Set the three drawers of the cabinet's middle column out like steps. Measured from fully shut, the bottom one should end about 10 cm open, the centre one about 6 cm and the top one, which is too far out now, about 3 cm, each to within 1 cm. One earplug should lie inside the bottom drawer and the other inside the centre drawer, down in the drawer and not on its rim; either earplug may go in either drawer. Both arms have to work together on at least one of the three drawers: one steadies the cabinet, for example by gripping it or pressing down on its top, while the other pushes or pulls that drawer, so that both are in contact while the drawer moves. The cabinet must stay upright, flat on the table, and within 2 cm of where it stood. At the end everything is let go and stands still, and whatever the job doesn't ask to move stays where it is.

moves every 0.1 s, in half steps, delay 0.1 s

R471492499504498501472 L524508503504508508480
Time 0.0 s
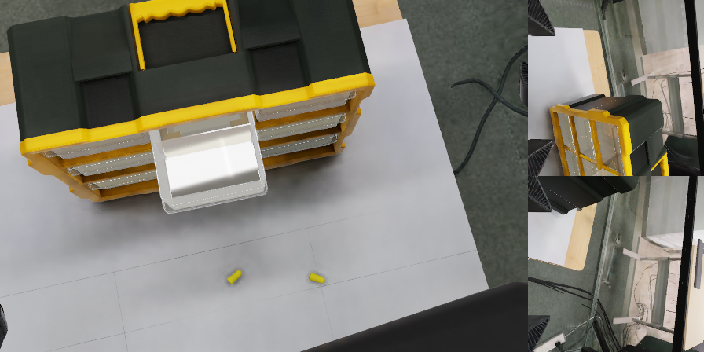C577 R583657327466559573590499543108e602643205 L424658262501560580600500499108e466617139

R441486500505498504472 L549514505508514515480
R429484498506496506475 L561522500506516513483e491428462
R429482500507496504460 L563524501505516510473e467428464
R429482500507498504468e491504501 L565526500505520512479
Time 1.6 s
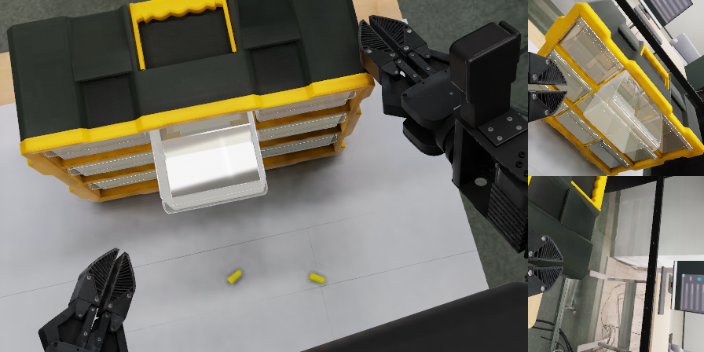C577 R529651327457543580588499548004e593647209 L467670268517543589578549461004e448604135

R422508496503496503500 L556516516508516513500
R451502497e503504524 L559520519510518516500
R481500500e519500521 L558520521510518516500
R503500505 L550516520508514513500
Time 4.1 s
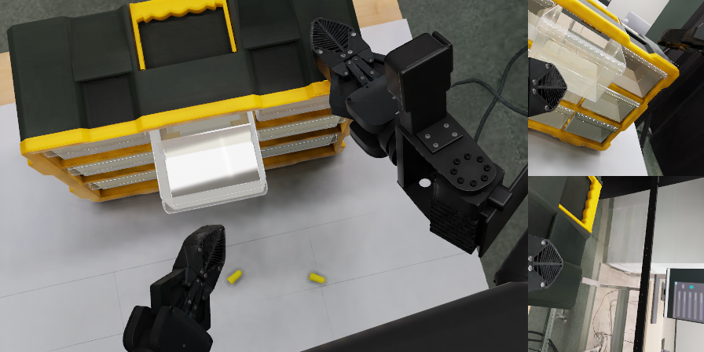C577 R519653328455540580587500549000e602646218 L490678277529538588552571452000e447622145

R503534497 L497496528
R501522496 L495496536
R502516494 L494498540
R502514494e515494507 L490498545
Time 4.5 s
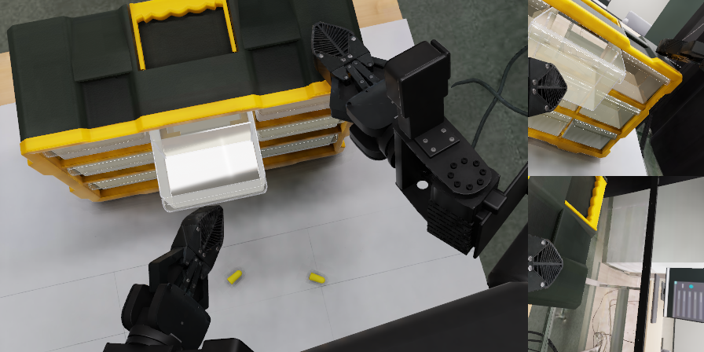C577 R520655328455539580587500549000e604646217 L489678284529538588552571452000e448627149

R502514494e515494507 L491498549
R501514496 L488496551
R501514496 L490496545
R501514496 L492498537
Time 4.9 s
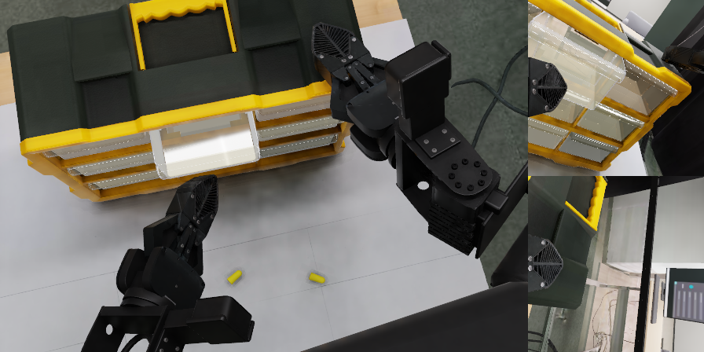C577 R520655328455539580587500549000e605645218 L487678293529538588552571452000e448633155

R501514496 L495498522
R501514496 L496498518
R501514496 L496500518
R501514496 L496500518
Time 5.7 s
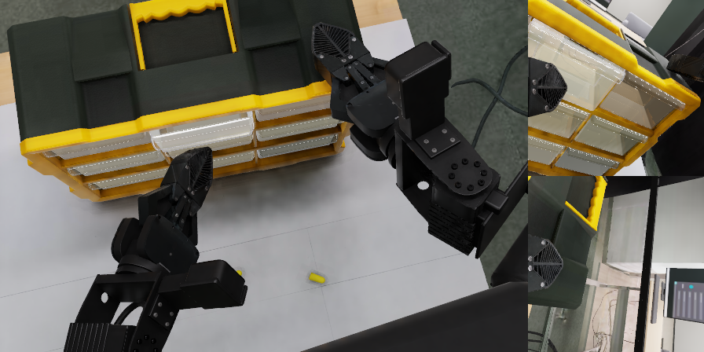C577 R520655328455539580587500549000e605645218 L485677300529537588552571452000e449637161

R501514496e511496506 L498500512
R501514496e511496506 L499500510
R501514496 L499500504
R501514496
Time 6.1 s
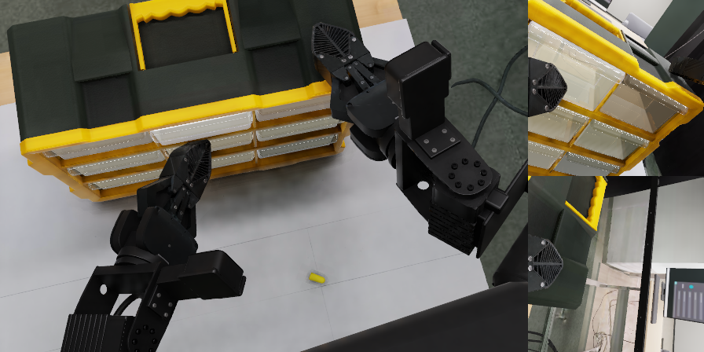C577 R520655328455539580587500549000e606645219 L485677301529537588552571453000e449638161

R501514496
R501514496
R501514496
R501514496
R501514496
R501514496
R501514496 L506514475
R501514496 L511528447
R501514496 L513536439
R501514496 L509538459505502512514
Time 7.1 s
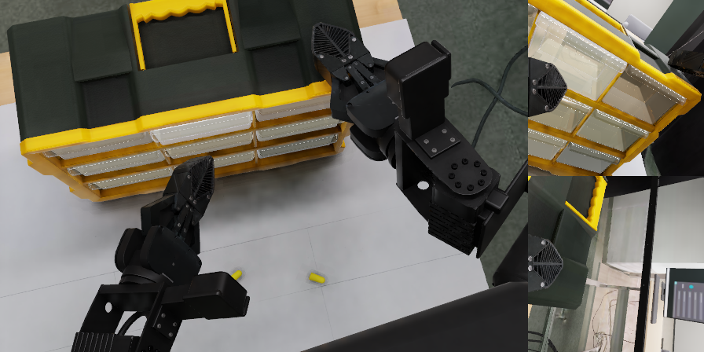C577 R520655328455539580587500549000e606645219 L487681294529537588553571453000e449635158

R501514496 L504538474515500524509
R501514496 L507548479517500526513
R501514496 L509552484515502526507
R501514496 L507550492517502524513
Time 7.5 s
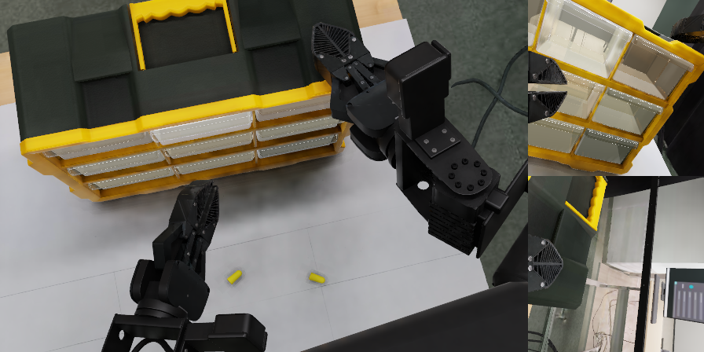C577 R520655328455539580587500549000e606645219 L486689290522530593538585463013e449634156

R501514496 L506546496519500525510
R501514496 L504548499517500526513
R501514496 L503548503517500526509
R501514496 L498550514517500524505
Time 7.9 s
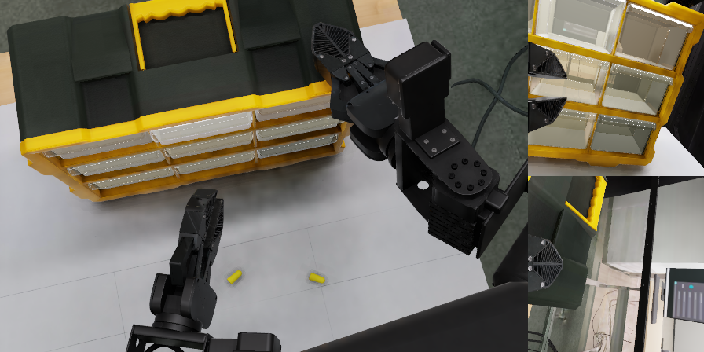C577 R520655328455539580587500549000e606645219 L486698290517520596520595477028e452638160

R501514496 L498550520512500521500
R501514496 L495542523512500516500
R501514496 L500520515506500508500
R501514496 L498518514504500508500e492512525
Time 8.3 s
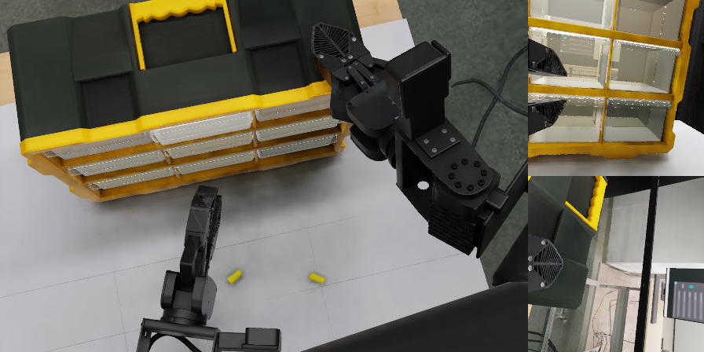C577 R520655328455539580587500549000e606645219 L485706293515515598509598484029e455643167

R501514496 L499516516508500509500e490514530
R501514496 L499518516506502508500
R501514496 L500514513504502508500
R501514496 L501510511504500506500
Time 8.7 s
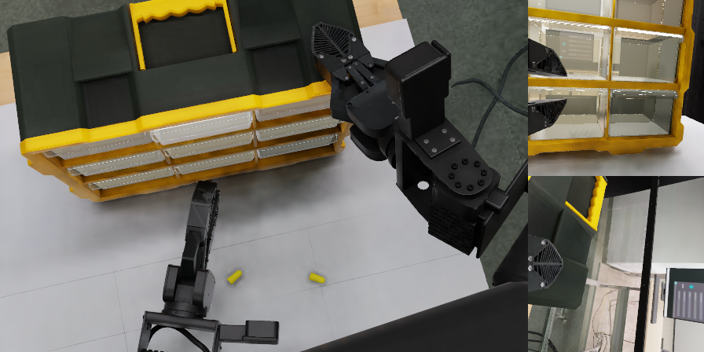C577 R520655328455539580587500549000e606645219 L485710295515511598503599488029e454645172

R501514496 L501508509503500505500
R501514496 L501508509503500505500
R501514496 L499506508
R501514496 L501506509503500503500e490506518
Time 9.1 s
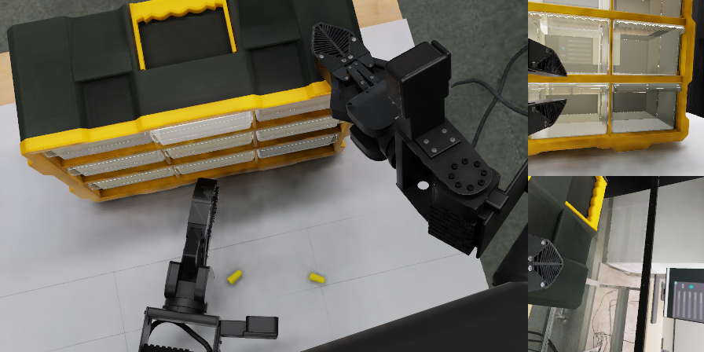C577 R520655328455539580587500549000e606645219 L485711297514510598501599490029e455646175

R501514496 L501506509503502505500e488506519
R501514496 L503504505
R501514496
R501514496
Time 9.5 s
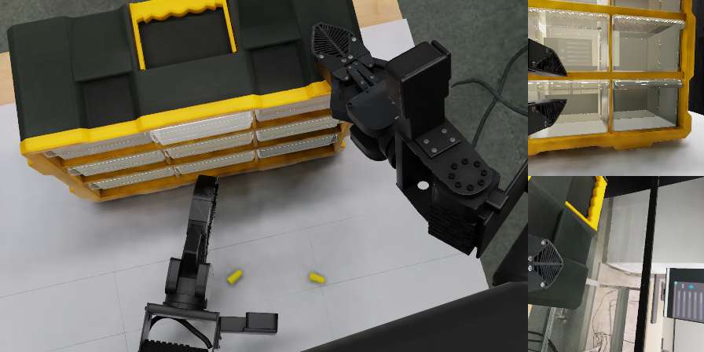C577 R520655328455539580587500549000e606645219 L484712298514509599499600491029e454647177

R501514496
R501514496
R501514496
R501514496
R501514496
R501514496 L498500512
R501514496 L495500522
R501514496 L495498528
R501514496 L495498528
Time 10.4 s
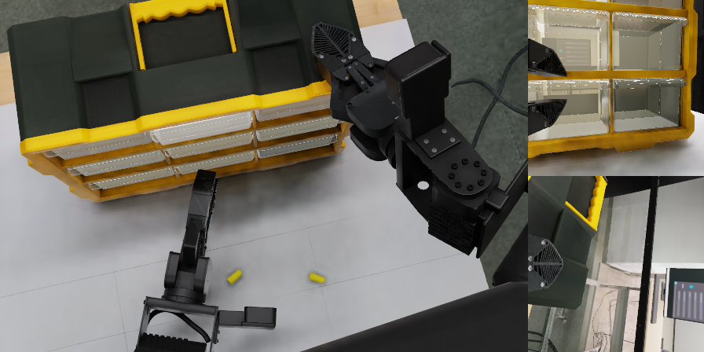C577 R520655328455539580587500549000e606645219 L484712301515509598498600491029e453648178

R501514496 L496498518501498498479
R501514496 L498500506501498498479
R501514496 L499500504501498498485e494502506
R502514494 L496498501e493502508
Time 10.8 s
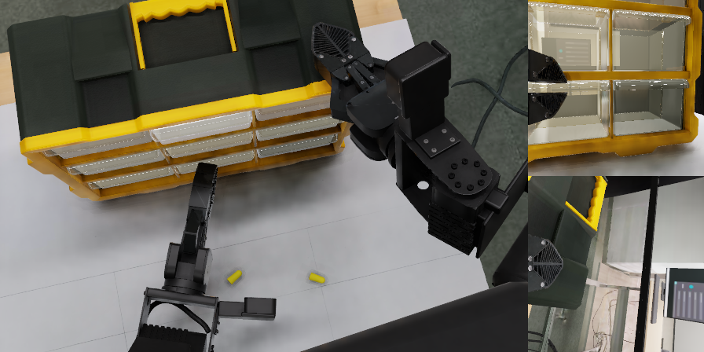C577 R520655328455539580587500549000e606645219 L484712303514509599499600491013e453648180

R502514494 L498498499500500500495
R501514496 L497498501500500500495
R501514496 L502498475
R501514496 L508500450
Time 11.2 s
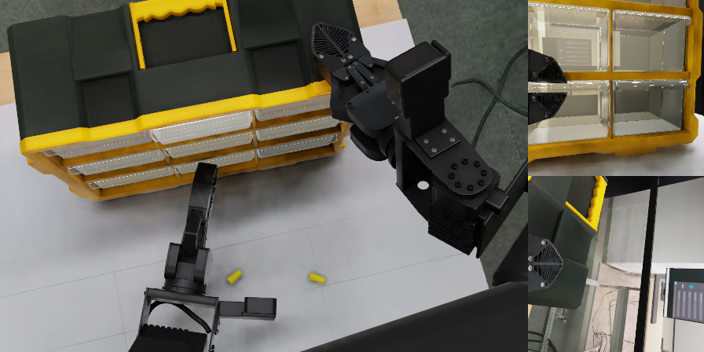C577 R520655328455539580587500549000e606645219 L484712301515509598499600491013e453647179

R501514496 L510500436
R501514496 L509498438
R501514496 L504498461
R501514496 L504498468
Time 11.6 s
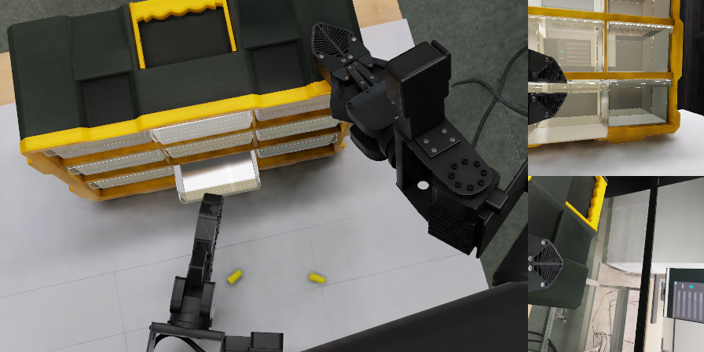C577 R520655328455539580587500549000e606645219 L487712290515509598499600491013e453645172

R501514496 L505498466
R501514496 L504498461
R501514496 L501498477
R501514496 L501498484
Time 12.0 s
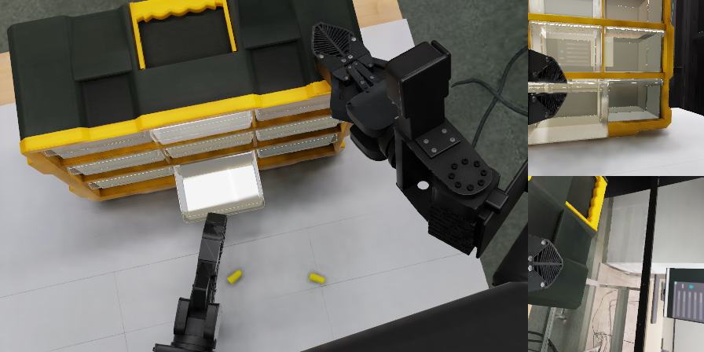C577 R520655328455539580587500549000e606645219 L488712284515509598499600491013e453643169

R501514496 L502498482
R501514496 L500498479
R501514496 L501498484e491496495
R501514496 L500498487e492498499
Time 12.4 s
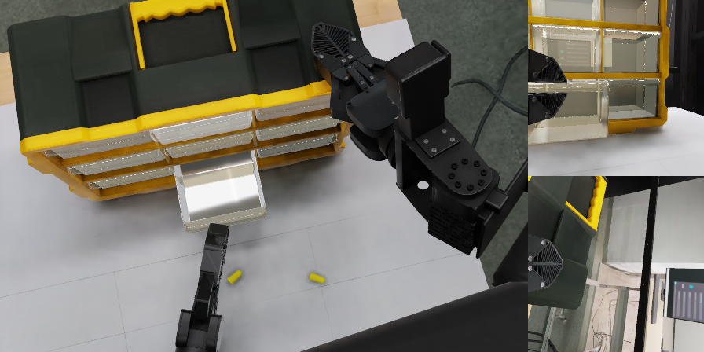C577 R520655328455539580587500549000e606645219 L489712280515509598499600491013e453643167

R501514496 L499498491
R501514496 L499498491
R501514496 L499498491
R501514496 L499498491
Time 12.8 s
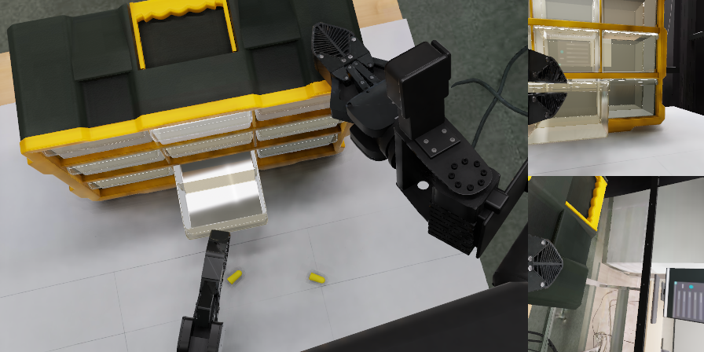C577 R520655328455539580587500549000e606645219 L489712278515509598499600491013e452642167

R501514496 L498498493
R501514496 L497498497
R501514496
R501514496
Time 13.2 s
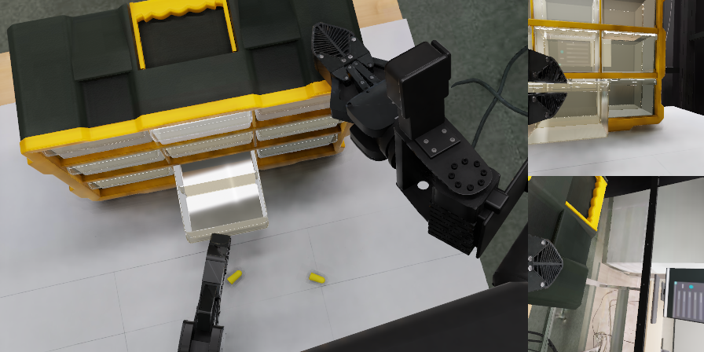C577 R520655328455539580587500549000e606645219 L489712277515509598499600491013e452642166

R501514496
R501514496
R501514496
R501514496
R501514496
R501514496 L497498501502500501514
R501514496 L497500501502500501514
R501514496 L500500500500500500511
R501514496 L505504497
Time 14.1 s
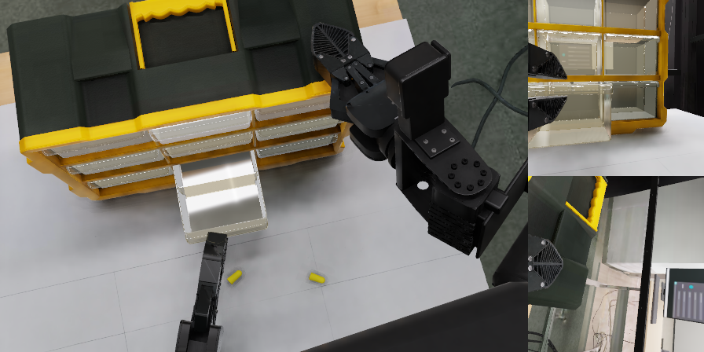C577 R519655328455539580587500549000e606645219 L488711278514508599499600492025e452642166

R501514496 L507504498
R501514496 L505504497
R501514496 L505502497
R501514496 L507494477
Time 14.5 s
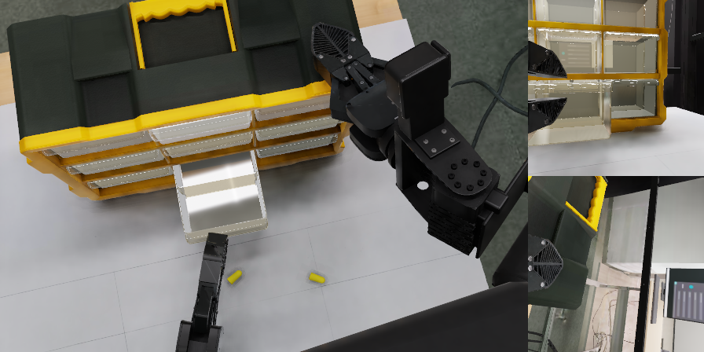C577 R519655328455539580587500549000e606645219 L488712278514509599499600492025e452641165

R501514496 L512490456
R501514496 L508458469504500499500
R501514496 L502422494509500499500
R501514496 L492422531509500499500
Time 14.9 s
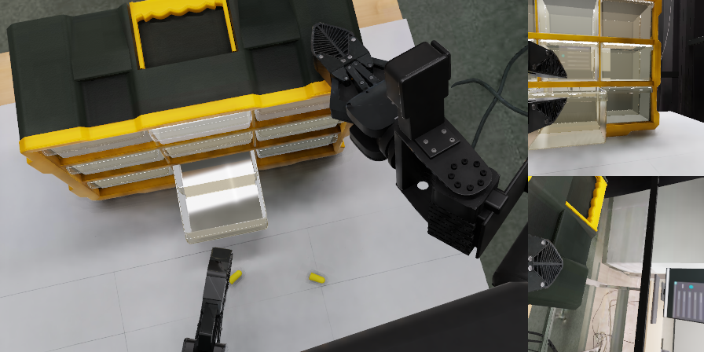C577 R519655328455539580587500549000e606645219 L490703273514505599500600495025e450639162

R501514496 L488442551
R501514496 L483454566
R501514496 L484460569
R501514496 L486470556
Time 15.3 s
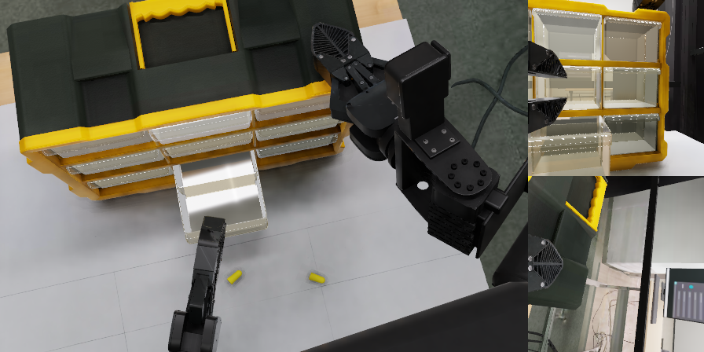C577 R519655328455539580587500549000e606645219 L488694284515505599500600495025e447638163

R501514496 L486470558
R501514496 L486472563
R501514496 L484470562
R501514496 L488482544
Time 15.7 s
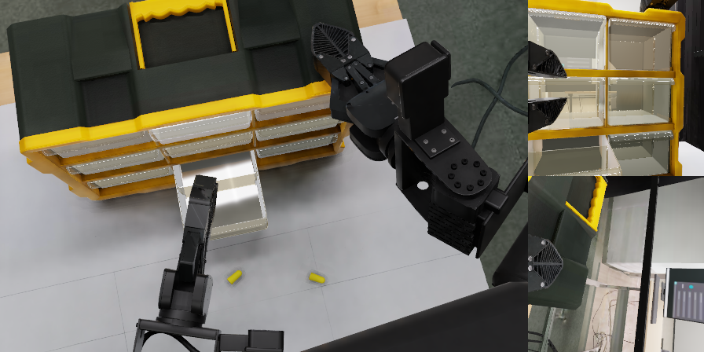C577 R519655328455539580587500549000e606645219 L485689296515504599500600496025e445641167

R501514496 L492492533
R501514496 L493498527
R501514496 L493498529
R501514496 L496498518500500500482
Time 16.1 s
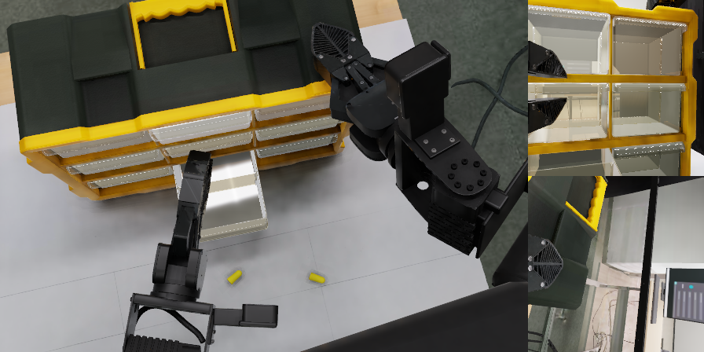C577 R519655328455539580587500549000e606645219 L484688302515504599500600496025e445642171

R501514496 L498498508502500501482
R501514496 L499500502500500500488
R501514496
R501514496
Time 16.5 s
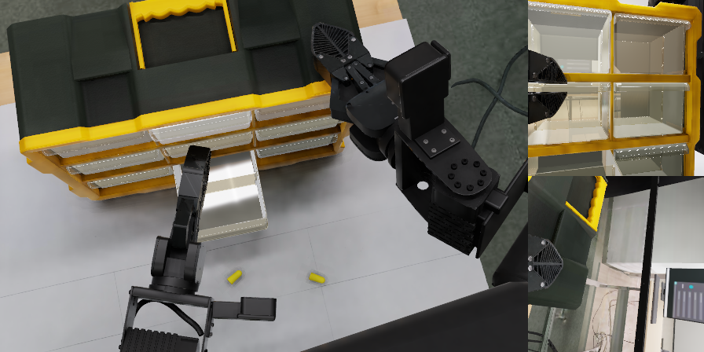C577 R519655328455539580587500549000e606645219 L484688302515504599500600496011e445643172

R501514496
R501514496 L505498478500498500504
R501514496 L508498461
R501514496 L508498456
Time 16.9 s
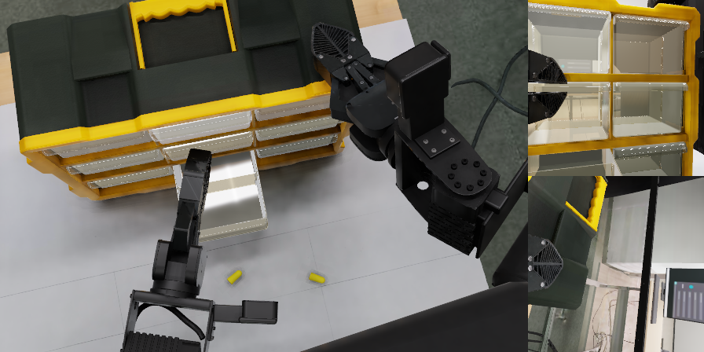C577 R519655328455539580587500549000e606645219 L485688299514504599500600496011e445642170

R501514496 L504498474
R501514496 L505498478
R501514496 L505498477
R501514496 L503498476
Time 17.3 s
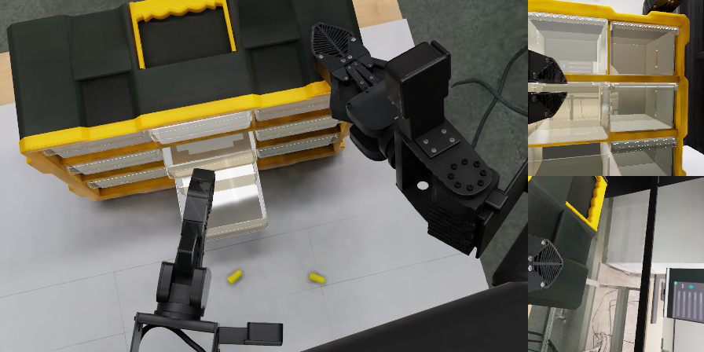C577 R519655328455539580587500549000e606645219 L486688294514504599500600496011e445640166

R501514496 L504498482
R501514496 L502498486
R501514496 L502498488
R501514496 L502498488
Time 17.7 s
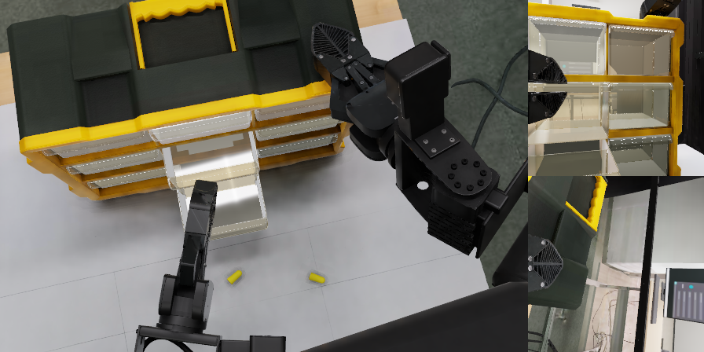C577 R519655328455539580587500549000e606645219 L486688291514504599500600496011e445639164

R501514496 L502498488
R501514496 L502498488
R501514496 L501498490
R501514496 L500498494
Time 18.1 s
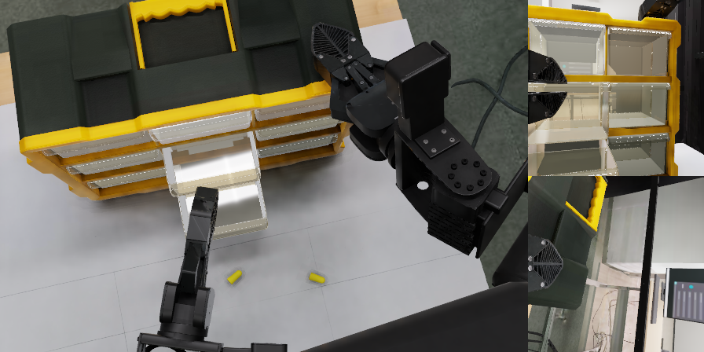C577 R519655328455539580587500549000e606645219 L487688289514504599500600496011e445638163

R501514496
R501514496
R501514496
R501514496
R501514496
R501514496
R501514496
R501514496 L499498502502500501515
R501514496 L499498502502500501515
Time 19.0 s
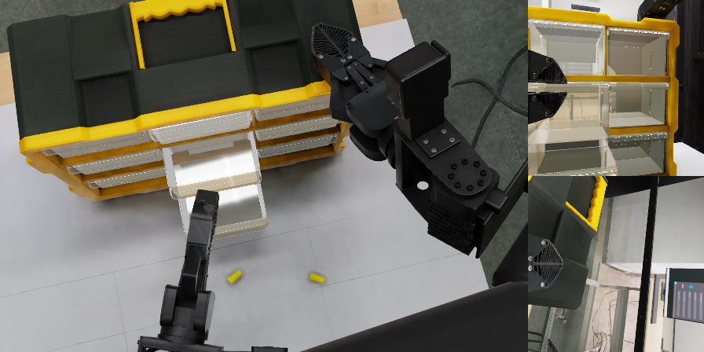C577 R519655328455539580587500549000e606645219 L487688288514504599500600496014e445638163

R501514496 L500500500500500500511
R501514496 L501506498
R501514496 L501504498
R501514496 L501504498
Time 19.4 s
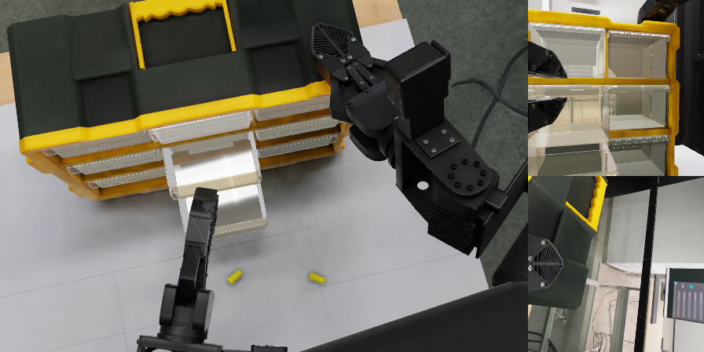C577 R519655328455539580587500549000e606645219 L486688289514503599500600497025e445637162

R501514496 L501504498
R501514496 L510506476496502501505
R501514496 L518506451494504500505
R501514496 L525508454480508502500
R501514496 L527510469469512505500
R501514496 L526502479469512505500
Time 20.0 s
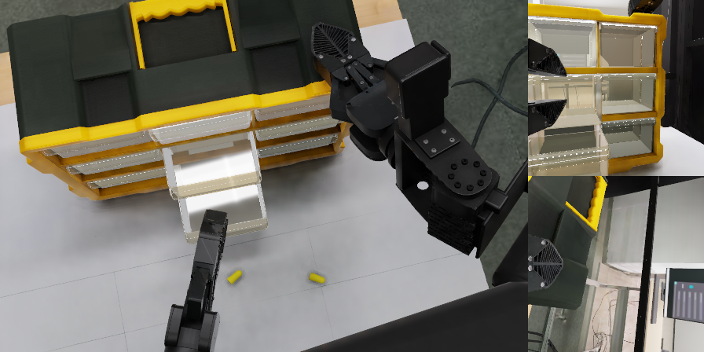C577 R519655328455539580587500549000e606645219 L491691281519518597497598482029e442633159

R501514496 L528504479470514503500
R501514496 L529504480470514503500
R501514496 L527504481469514505500
R501514496 L529504482469514505500
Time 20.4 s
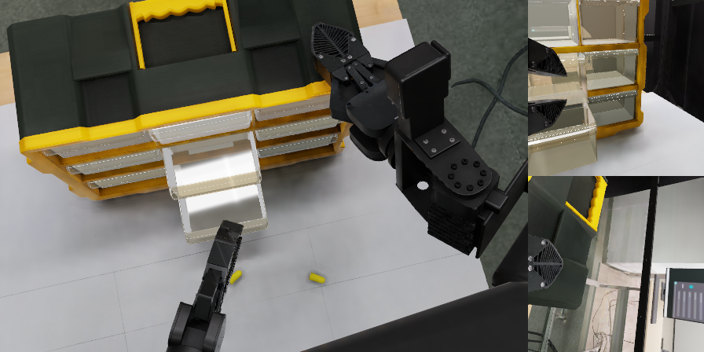C577 R519655328455539580587500549000e606645219 L496694276527542587491591459029e436630158

R501514496 L528504484472514504500
R501514496 L529504488472512504500
R501514496 L527506488469512505500
R501514496 L526506490470514503500
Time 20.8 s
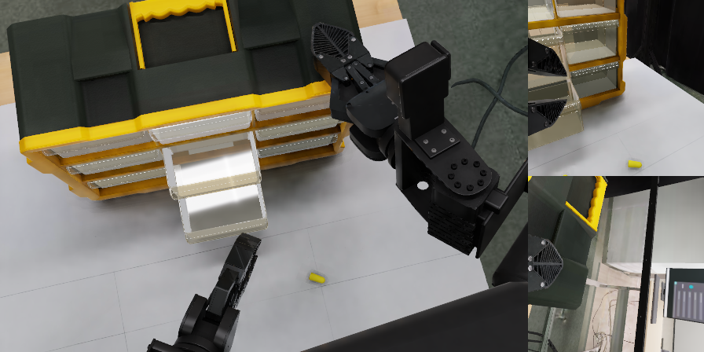C577 R519655328455539580587500549000e606645219 L501697272532563571482577439029e433631161

R501514496 L525508493472514504500
R501514496 L525514495472512508500
R501514496 L531516495472510508500
R501514496 L533524496475510513512
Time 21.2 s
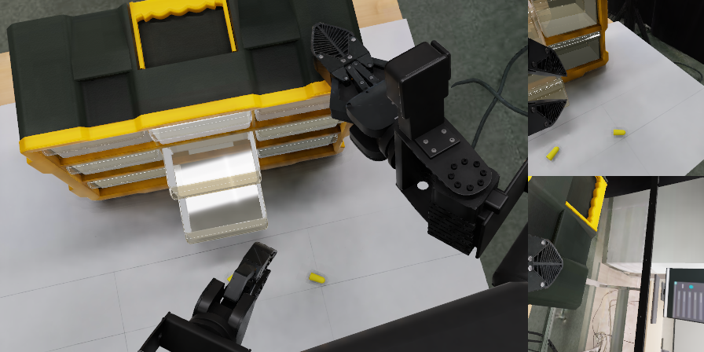C577 R519655328455539580587500549000e606645219 L506701268534579551473560425029e435636168

R501514496 L533532496475510519512
R501514496 L534538498476510522518
R501514496 L535540503477510520512
R501514496 L533544502475510519516
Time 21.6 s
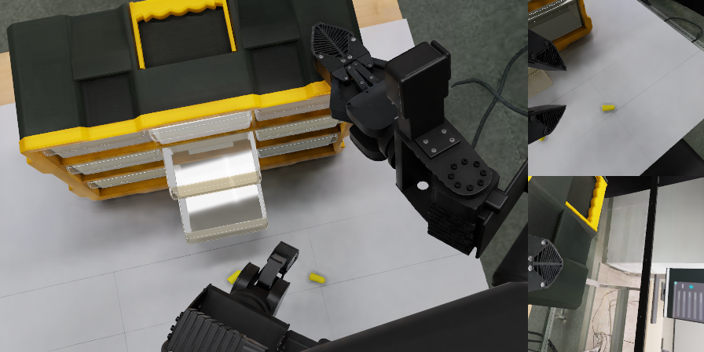C577 R519655328455539580587500549000e606645219 L512710266523592531459539417048e446645178

R501514496 L530544505474510521511
R501514496 L527542507479508521516
R501514496 L523534505482506515511
R501514496 L520528502486506512507
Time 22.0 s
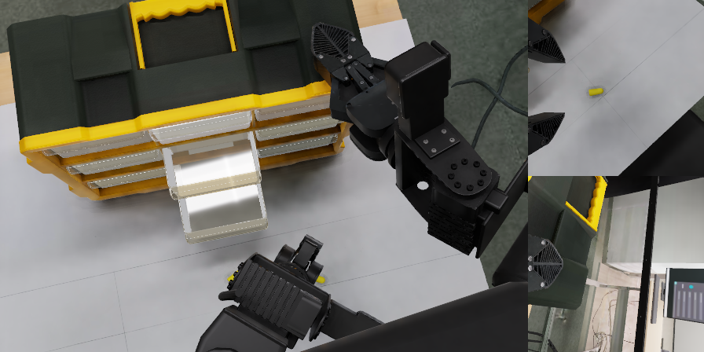C577 R519655328455539580587500549000e606645219 L517719265511598514451517415065e456651189

R501514496 L511514506493504508500
R501514496 L510512503494504506509e504504535
R501514496 L508516501491504508509e500504540
R501514496 L509514505494504506507
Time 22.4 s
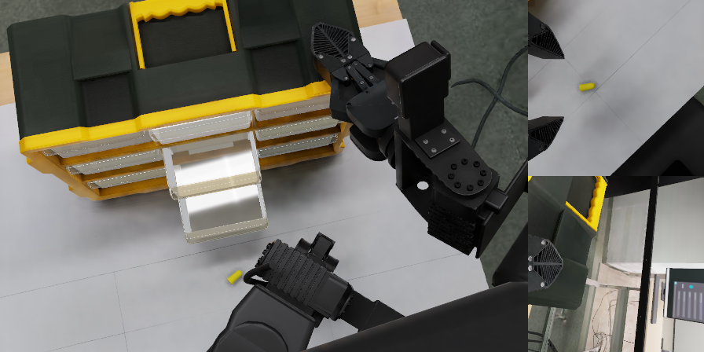C577 R519655328455539580587500549000e606645219 L519722265505600507448508415073e460652195

R501514496 L510510503494502504500
R501514496 L506508500494502504500
R501514496 L508506501495502503500e497500528
R501514496 L506508500497502503500e493500534
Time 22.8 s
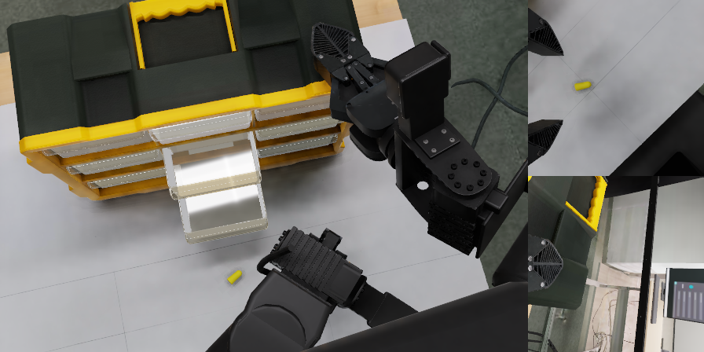C577 R519655328455539580587500549000e606645219 L521724265503600502446503416075e461653200

R501514496 L503508505498502506500
R501514496 L504508501496502505500
R501514496 L506502502
R501514496 Le494500511
